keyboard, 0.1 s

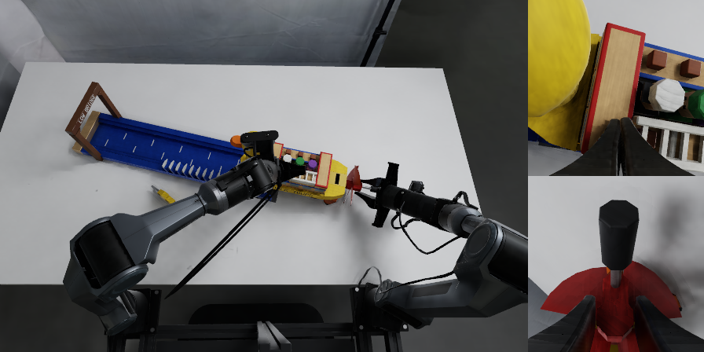R 280 789 295, -54 66 52, -19 50 -84, 27. L 41 716 315, 22 87 45, 97 -22 -4, 0. Camera 851, 2 92 38, 100 -2 0

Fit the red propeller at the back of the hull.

R> z19
